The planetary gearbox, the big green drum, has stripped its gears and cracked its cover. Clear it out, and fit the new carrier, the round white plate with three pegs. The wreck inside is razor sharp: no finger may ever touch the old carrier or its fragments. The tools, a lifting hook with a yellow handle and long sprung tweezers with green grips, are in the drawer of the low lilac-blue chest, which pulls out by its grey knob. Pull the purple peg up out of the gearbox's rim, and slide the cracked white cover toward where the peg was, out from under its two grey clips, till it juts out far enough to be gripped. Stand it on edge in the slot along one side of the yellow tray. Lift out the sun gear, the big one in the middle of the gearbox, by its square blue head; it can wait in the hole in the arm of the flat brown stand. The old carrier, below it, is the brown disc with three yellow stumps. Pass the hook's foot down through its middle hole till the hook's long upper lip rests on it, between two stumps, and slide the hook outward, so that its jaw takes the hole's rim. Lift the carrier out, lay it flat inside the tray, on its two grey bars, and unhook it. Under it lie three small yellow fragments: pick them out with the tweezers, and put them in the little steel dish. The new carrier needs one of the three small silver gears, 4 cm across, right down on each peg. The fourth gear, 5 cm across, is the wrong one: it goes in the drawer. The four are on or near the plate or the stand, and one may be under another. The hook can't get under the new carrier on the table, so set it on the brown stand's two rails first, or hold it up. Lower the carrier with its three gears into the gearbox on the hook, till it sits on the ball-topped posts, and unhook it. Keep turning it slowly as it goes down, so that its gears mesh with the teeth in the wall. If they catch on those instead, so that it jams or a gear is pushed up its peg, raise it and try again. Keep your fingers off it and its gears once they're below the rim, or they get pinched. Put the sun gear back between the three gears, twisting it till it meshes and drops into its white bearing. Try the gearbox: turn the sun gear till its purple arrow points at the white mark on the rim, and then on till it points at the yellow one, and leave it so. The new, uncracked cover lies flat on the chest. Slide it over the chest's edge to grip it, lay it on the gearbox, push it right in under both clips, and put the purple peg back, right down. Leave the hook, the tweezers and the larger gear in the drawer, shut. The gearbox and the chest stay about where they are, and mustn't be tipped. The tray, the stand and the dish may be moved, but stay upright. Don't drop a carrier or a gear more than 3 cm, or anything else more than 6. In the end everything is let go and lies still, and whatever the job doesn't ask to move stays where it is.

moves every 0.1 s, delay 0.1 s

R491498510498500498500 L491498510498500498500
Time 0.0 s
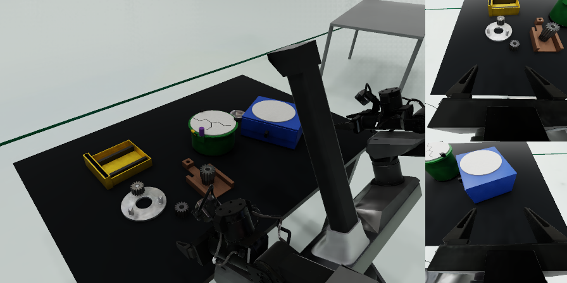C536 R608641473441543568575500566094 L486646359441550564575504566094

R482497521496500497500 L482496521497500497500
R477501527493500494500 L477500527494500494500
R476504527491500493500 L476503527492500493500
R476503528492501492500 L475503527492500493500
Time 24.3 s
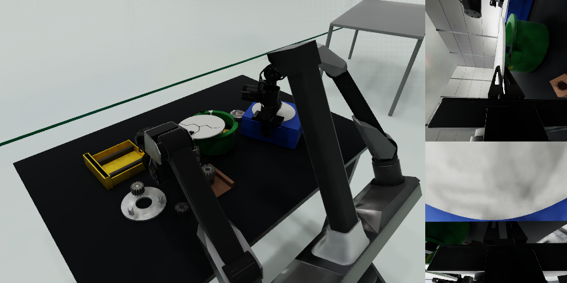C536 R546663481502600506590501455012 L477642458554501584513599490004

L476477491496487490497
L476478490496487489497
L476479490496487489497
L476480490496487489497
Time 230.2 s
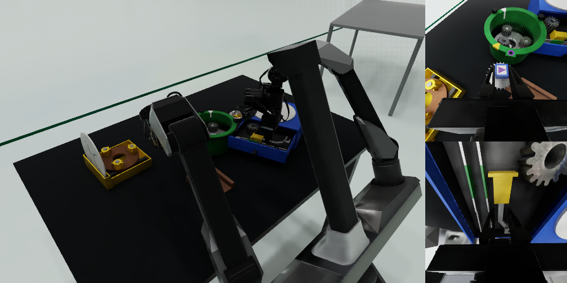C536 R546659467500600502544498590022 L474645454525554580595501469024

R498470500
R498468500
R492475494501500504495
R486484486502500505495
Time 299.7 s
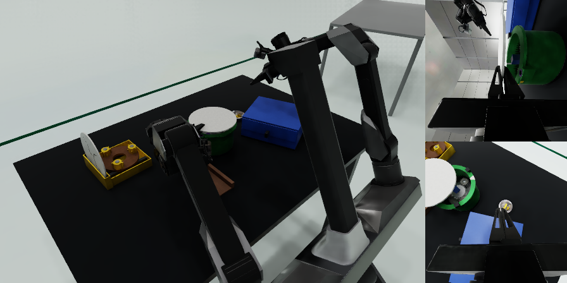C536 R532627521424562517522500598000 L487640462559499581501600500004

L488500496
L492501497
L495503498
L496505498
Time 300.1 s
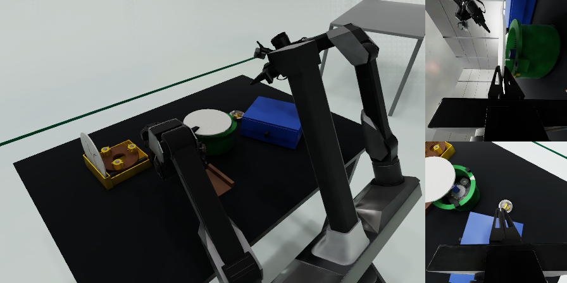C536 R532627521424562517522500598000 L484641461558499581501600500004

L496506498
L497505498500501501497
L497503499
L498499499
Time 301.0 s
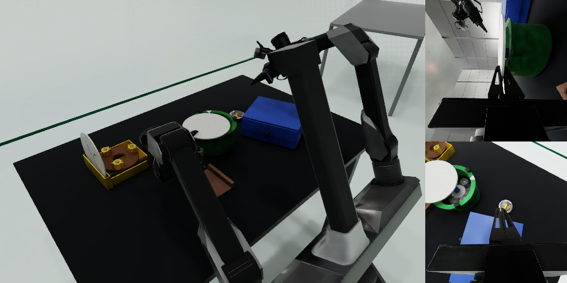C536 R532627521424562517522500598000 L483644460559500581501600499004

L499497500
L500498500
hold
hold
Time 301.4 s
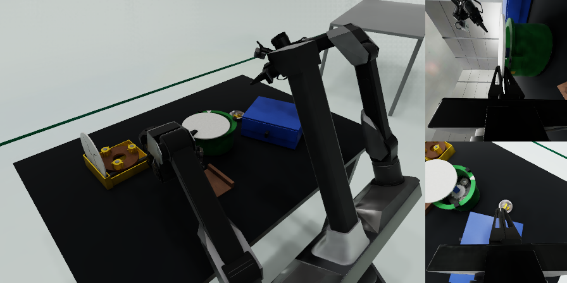C536 R532627521424562517522500598000 L482644460559500581501600500004

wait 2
L500503500
L499506499501499500497
L499509499
L499510499
L500511500
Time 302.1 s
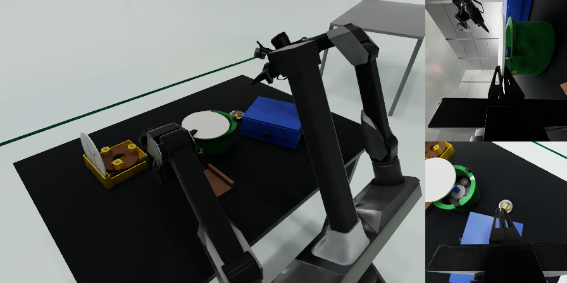C536 R532627521424562517522500598000 L482645460559498581499600503004

L500511500
L500509500
L500507500
L499505500
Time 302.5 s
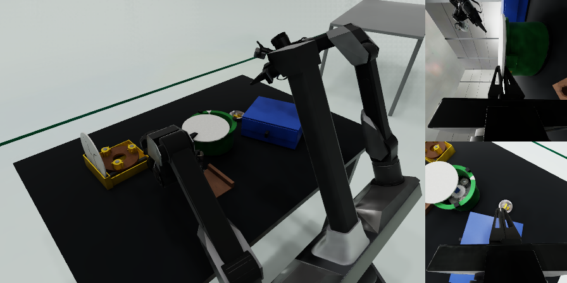C536 R532627521424562517522500598000 L482647460559499581499600502004

L499503500
L500503500
L500503500
L500502500
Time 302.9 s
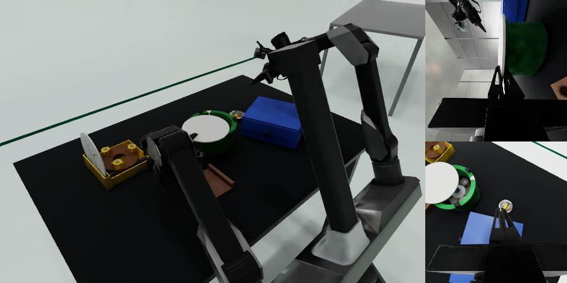C536 R532627521424562517522500598000 L482647460559499581500600502004

hold
hold
L500500500500500500521
L500500500500500500521
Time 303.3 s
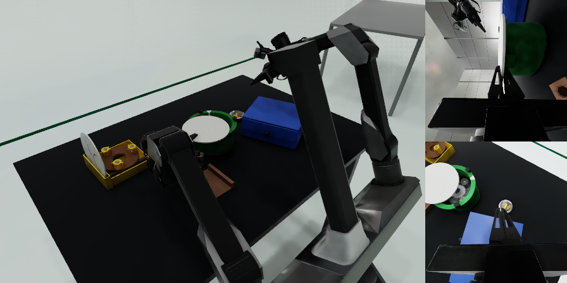C536 R532627521424562517522500598000 L482648460559499581500600502009

L500500500500500500515
hold
hold
hold
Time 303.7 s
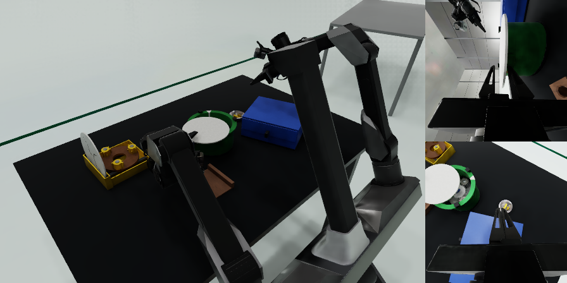C536 R532627521424562517522500598000 L482648460559499581500600502024

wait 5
L494500492
L488500483
L483500478499499500500
L483500477499498499500
L488500482494494497500
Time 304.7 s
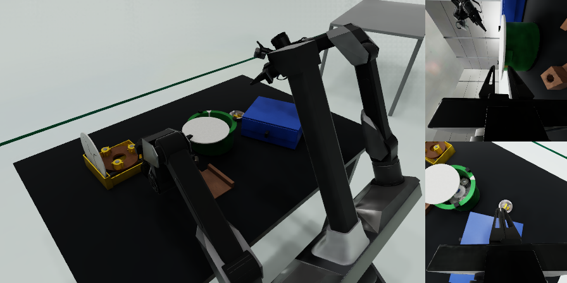C536 R532627521424562517522500598000 L477647453558499582501600501024

L493501487488489494500
L498497489487488492500
L500494489488489493500
L500496488487488493500
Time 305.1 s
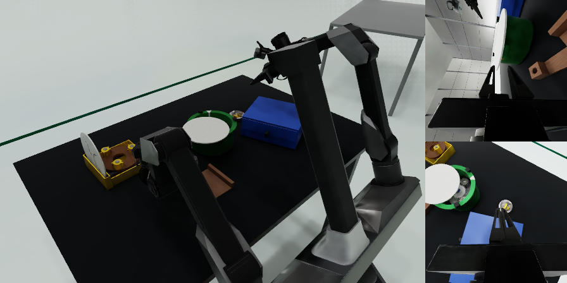C536 R532627521424562517522500598000 L474649448544509589512598484024

L501495487487488493500
L504494487487489492500
L505494488488489492500
L505494487488489493505
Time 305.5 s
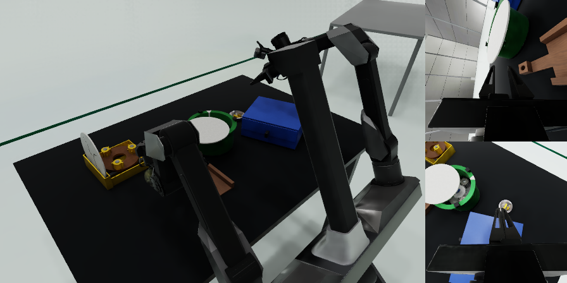C536 R532627521424562517522500598000 L474649443529523593528591469024

L506495486488488493505
L507494485488488492500
L508494485488489492500
L508494485489489493500
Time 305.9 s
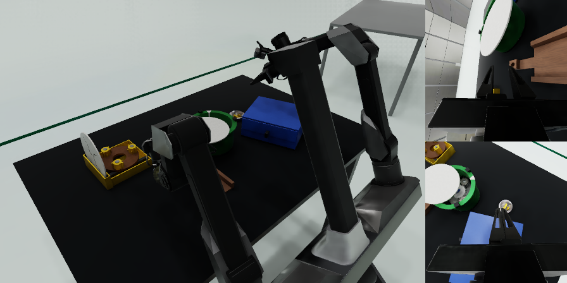C536 R532627521424562517522500598000 L475649437516539591545579458028

L509493484489489493500
L510495483488488493500
L510494484489488493500
L511494483489489493505
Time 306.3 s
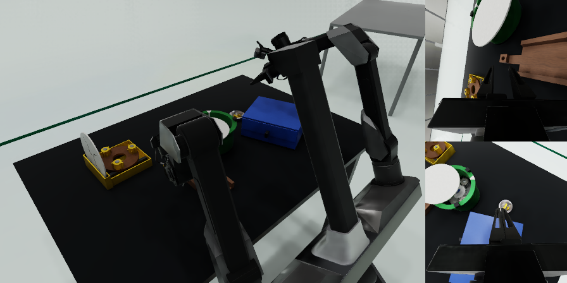C536 R532627521424562517522500598000 L477649431506552585559567455028

L511494482489489492505
R493500492 L511494483489488492500
R485501484499501499500 L510493484490488493500
R477501475 L510494486491491494500
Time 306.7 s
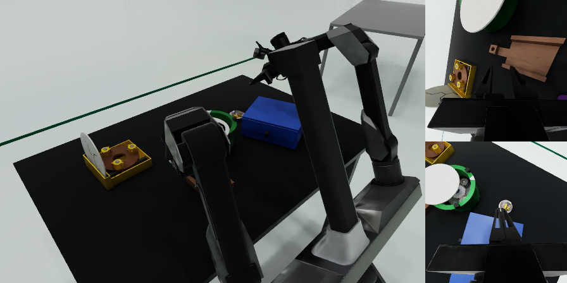C536 R530627518424563518523500597000 L482649423497568573577548458033

R475502472499501500500 L508495487492492495500
R475502472 L507496489493492496500
R476503471 L508496489494493496500
R475505471499501499500 L508497489493493495500
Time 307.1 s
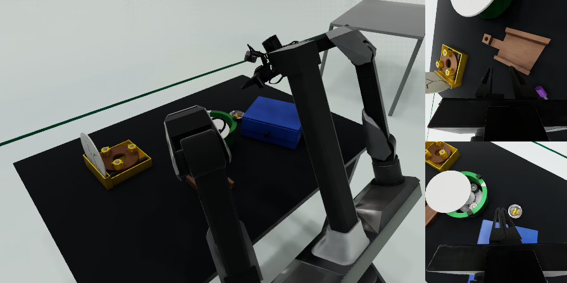C536 R521626508424562519524500597000 L484649417493577564585538463033

R474507470 L507497489493492495500
R474507469499500499500 L507498489493492495500
R474506470499501500500 L508499489493492495500
R474505469 L508499489493492496500
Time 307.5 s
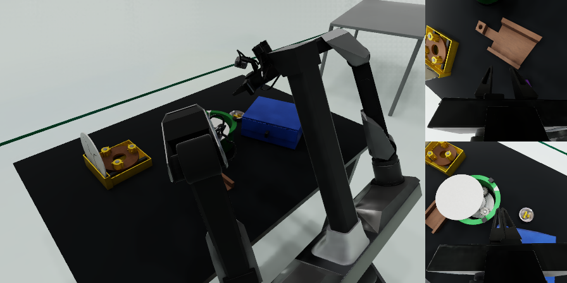C536 R512628497426564521527500596000 L487649412491584553592527472033

R474506468499501500500 L508499489492493496505
R474507468 L508499489492493495505
R474508468499501499500 L508500490493492495500
R475509468 L508502489492492496500
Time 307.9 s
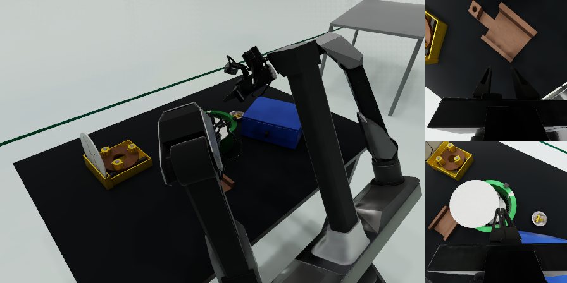C536 R502629486426563523530501595000 L489649407491590543597518482037

R475509466500501500500 L507502489491493496500
R476510466 L507503490492493496500
R476511465499501500500 L507503491492492496500
R477511466500502499500 L508504490491492495500
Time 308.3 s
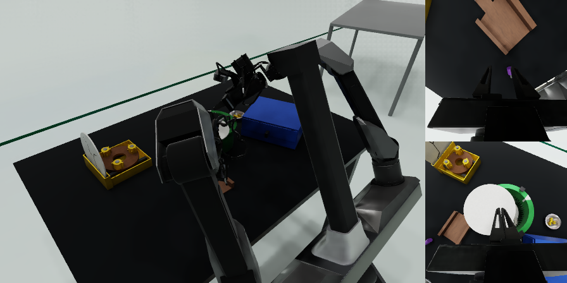C536 R494631474427563525533501594000 L492650402492595531599511493037

R477512465 L508505491491493496500
R477514465500501500500 L507506491491493496500
R478516465 L507506491491492496500
R479516465500501499500 L506506492491492497500
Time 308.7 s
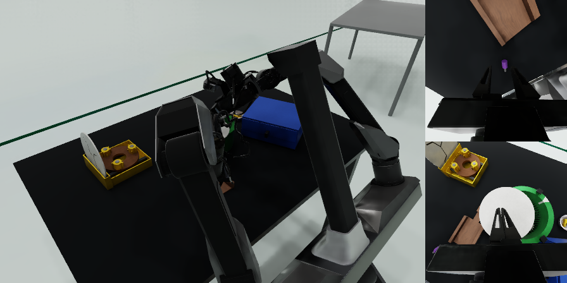C536 R486633462427562528536500593000 L494652397495598518600504506037

R487512477 L504504496494496498500
R489513480500500499500 L505505497494496497500
R490512482 L505506495493494497500
R489511480500501500500 L505506495493494497500
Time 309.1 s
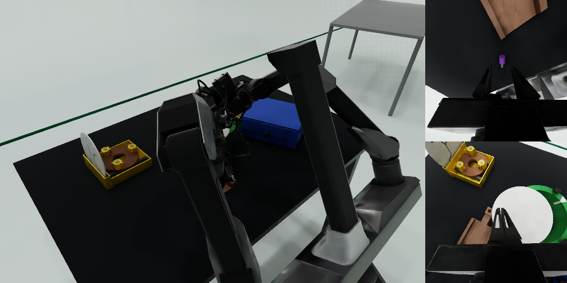C536 R482636456427562529537500593000 L495653396497599510599502513037

R491511482 L504505496494495498500
R494511488 L503507498496497499500
R497511493 L502509499
R499510496 L502510498
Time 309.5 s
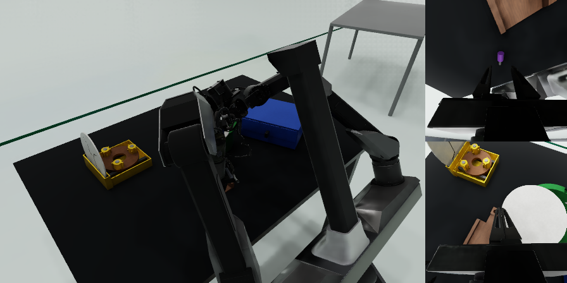C536 R479639451428562530538500593000 L497656394498600504598501519037

R499508496 L501510498499500499500
R499508496 L501509498
R499509496 L501508498498499499500
R499508497 L501507498
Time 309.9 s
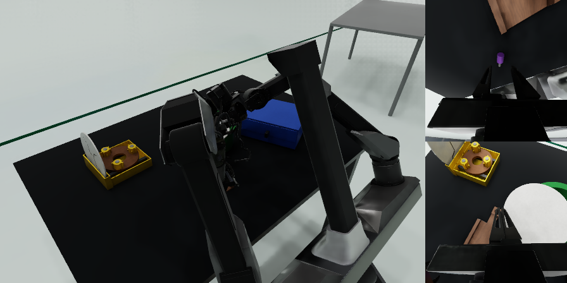C536 R478641450427562530538500592000 L497659394499600503598500521037

R500506498 L501505499
R500504500 L501502500
R500503500
R500502500
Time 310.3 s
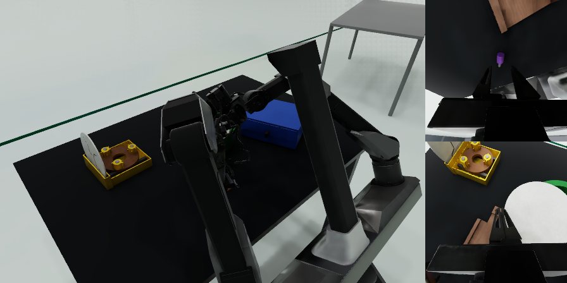C536 R478642450428562530538500592000 L497660393500600501598500521037

R500502500
R500502500
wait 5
R498508498
R497516497
R499520497 L500508499
R500519498 L501517498499501500500
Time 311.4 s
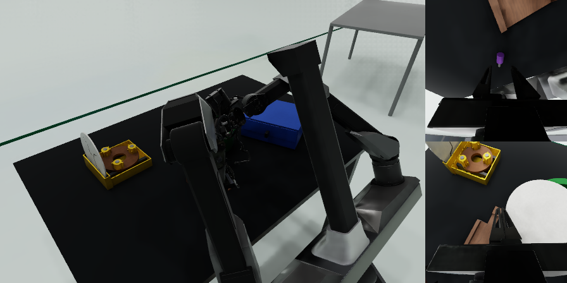C536 R477647449428562530538500592000 L497660394500600503598500521037

R503510505 L501522495497502500500
R504503509 L500521496497501500500
R504499509 L500514497
R503493510 L500511497
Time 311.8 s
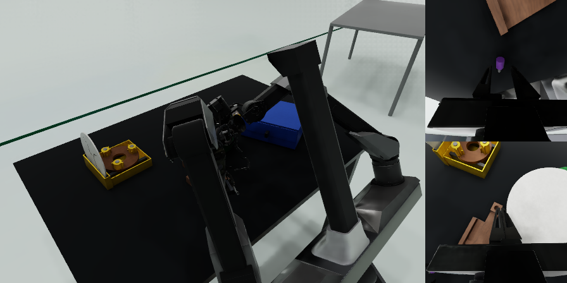C536 R479651450428563529538500593000 L498667393500600500598500520037

R504493511 L500510498
R504495512 L499510498
R503495509 L500507498
R503495507 L500506498
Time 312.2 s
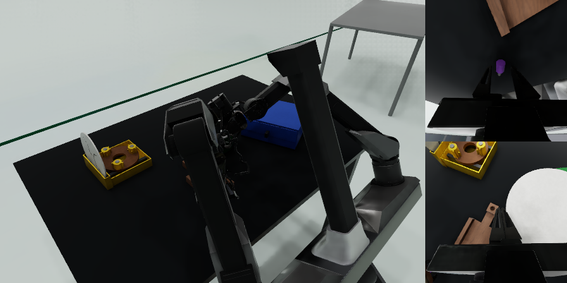C536 R480651453428563530538500592000 L498671393500600500598500520037

R503495507 L500507499
R503495510 L499508499
R503495511 L499508498
R502495507 L500505498
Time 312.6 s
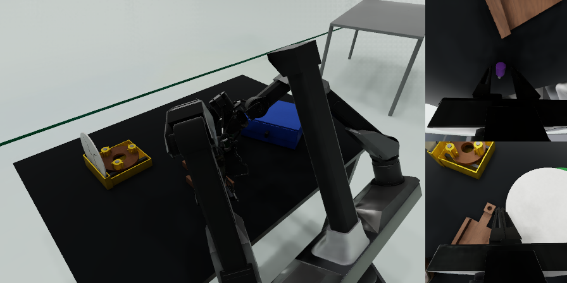C536 R481651456428563529538500593000 L498673393500600500598500520037

R501495504 L500503498499501500463
R500496502 L500501499500501500463
R500496501 L499501499500500500477
R500497501 L499501499500500500483
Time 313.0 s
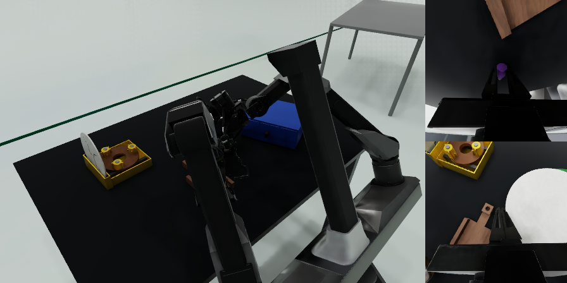C536 R481650456428563530538500592000 L498674393500600500598500519018

R500498501 L499501499500500501483
L499501499500500501483
hold
hold
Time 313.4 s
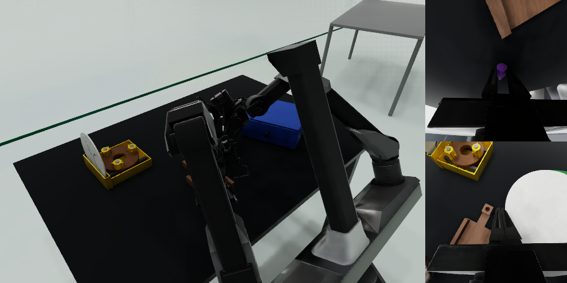C536 R481650457428563530538500592000 L498674393500600500598500519018

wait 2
R502499503
R503497506
R504497510
R504498511
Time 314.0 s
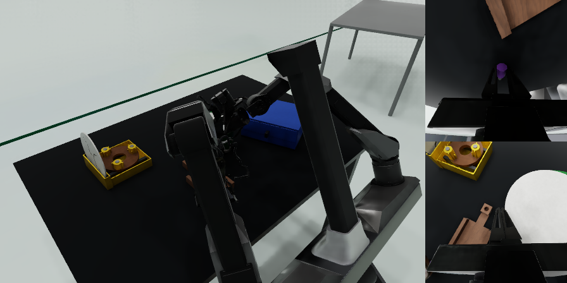C536 R482649458428563529538500593000 L498674393500600501598500519018

R504500510
R505500512
R505501513
R506501516502503499500
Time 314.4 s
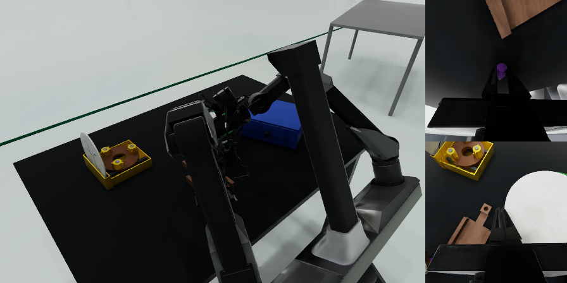C536 R482649458426562526535503594000 L498674393500600501598500519018

R506502518502504499500
R507503520502504499500
R506503520502504498500
R506503520503505497500
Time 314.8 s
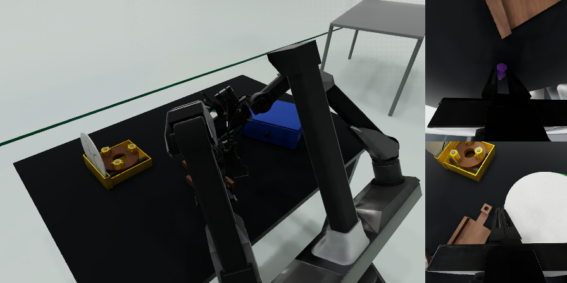C536 R483648459424561524533504594000 L498674393500600501598500519018

R506504520503506497500
R506505519503506497500
R506505519503506497500
R506504519503506497500
R506504519503506497500
R506505519503506497500
R506505519503506497500
R506504519504505497500
R506504519504505497500
R506504519503506498500
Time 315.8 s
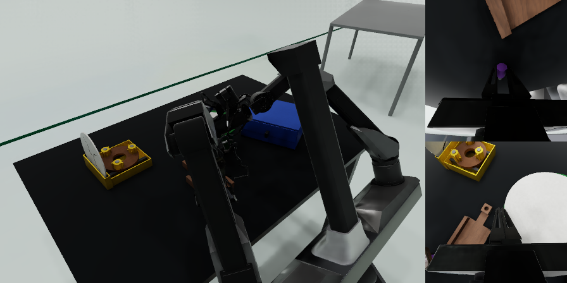C536 R483648458425561524533504594000 L498674393500600501598500519018

R506504520503506498500
R500500500500500500500
hold
R500500502
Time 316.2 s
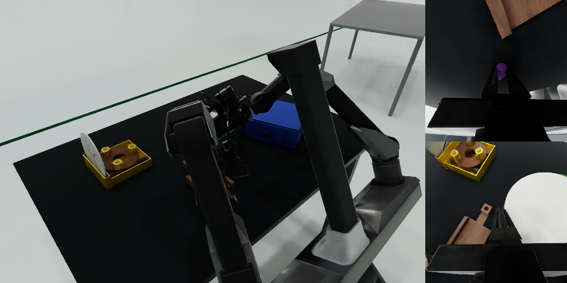C536 R483648459424561524533504594000 L498674393500600501598500519018

R501501502
R502502505
R502501508
R503501511
R504501513
R503502509
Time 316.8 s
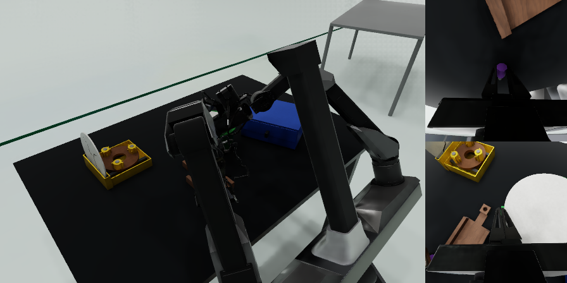C536 R483648461424560524533504594000 L498674393500600501598500519018

R503502508
R503503509
R503503510
R502503507
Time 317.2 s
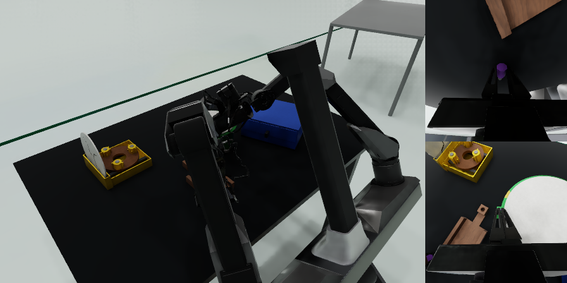C536 R483647463424560523532505595000 L498674393500600501598500519018

R502503504
R502503504
R502503504
R502503504
R502503504
R502503504
R502503504
R502503504
R502503503
R501502503
R501502503
R501502503
R501502503
R501502503
R501502503
R501502503
R501502503
R501502503 L500490499
R501502503 L500480499
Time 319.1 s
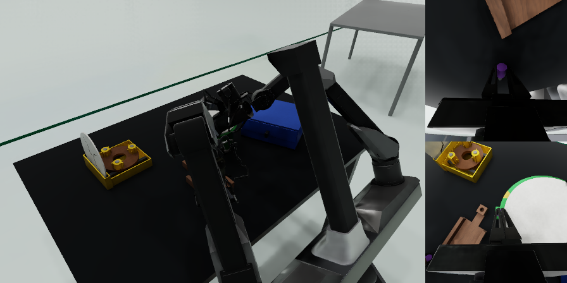C536 R483647463424560523532505595000 L498674392500600498598501519018

R501502503 L499472510506500500490
R501502503 L497468521512500501490
R501502503 L495468529517500501490
R501502503 L494469534520500501490
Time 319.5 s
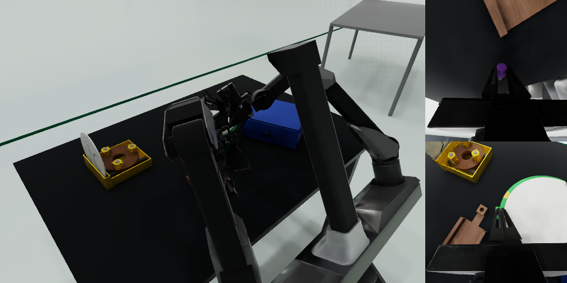C536 R483647463424560523532505595000 L497665396499600507598500518018

R501502503 L495477526516500501490
R501502503 L496478526516501501490
R501502503 L495477531518501502490
R501502503 L496479526515500501490
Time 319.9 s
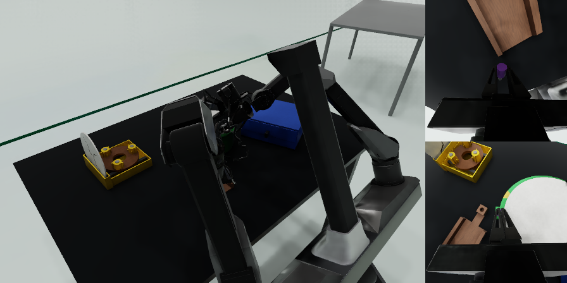C536 R483647463424560523532505595000 L495658407497596528599499517018

R500498500 L495479527515500501490
R498495497 L494477533518501501490
R498494496 L495479528516500501490
R498486496500500501514 L495479527515500501490
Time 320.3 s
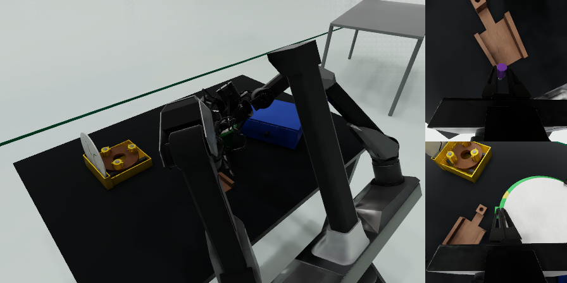C536 R484647465426562527535501594000 L493652418495589545599498516018

R497479490498497502506 L494477532517501502490
R497478488498497503500 L495480528515501501490
R501476495498496504508 L495481528514500501490
R507475499497494504512 L494479532516501502490
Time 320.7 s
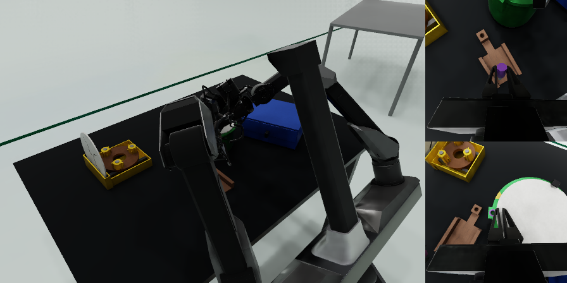C536 R486644467428563528536499593008 L492646428493579561599498514018

R508477501497494504507 L495481528514501501490
R512478508498494504521 L494482526513500501490
R517480511498493504521 L494481528515500502490
R519479514498494503511 L495481529515501502490
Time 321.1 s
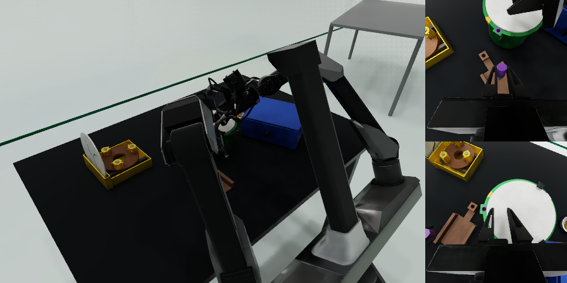C536 R493641474427564524531499595034 L490640440492565575599498513018

R520478515498494504521 L495483528514501502490
R520480515499493504520 L495484529514501502490
R520483515499493504511 L494484529515501502490
R520482514499494504521 L495487529515501502490
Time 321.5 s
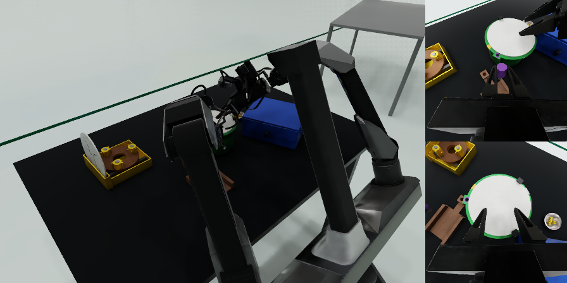C536 R502637484426564520526499597054 L488635450492550586599498510018

R521483515499494504520 L494489529514501502490
R521484514499494504511 L495490528513501502490
R521485514499494504508 L495494524512500501490
R518485511499494504507 L497498518510500501490
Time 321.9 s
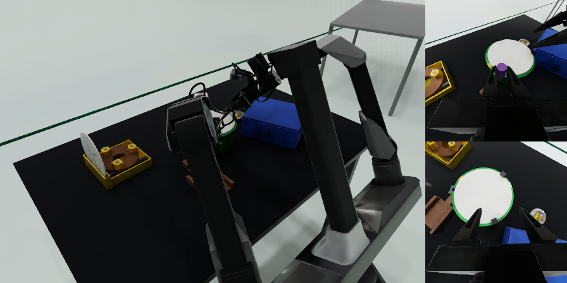C536 R513636493426564517521498598076 L487632461491534594600499510018

R514486509499495504500 L497501514507501501490
R510487505499495504500 L498500511506501501490
R503489499499496504500 L498497507504500501490
R501490497499496504500 L499499504
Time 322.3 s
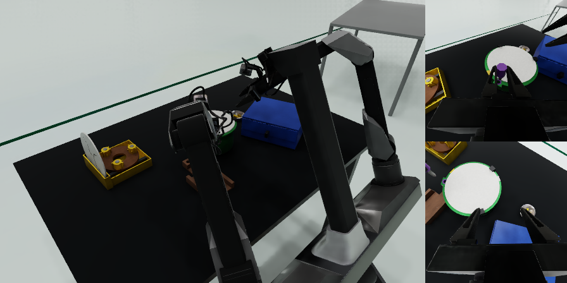C536 R520634500425564517520497598080 L486635465491528596600499509018

R500491496499495504500 L498499502
R501492497499495504500 L498501501
R499491495499495504500 L498501501
R498492495499496504500 L499500501
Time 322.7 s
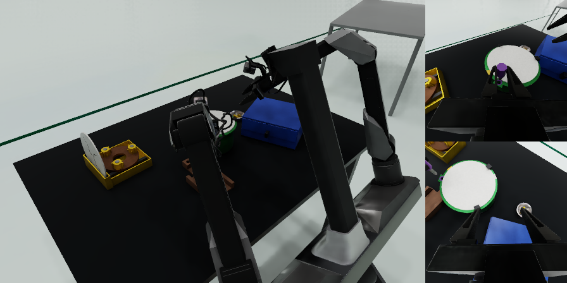C536 R522634502425564516518497598080 L486636465491527596600499509018

R498491495498496504500 L499499501
R498492495499495503500 L499499501
R498491495499495504500 L499499501
R495491493499496504500 L499497501
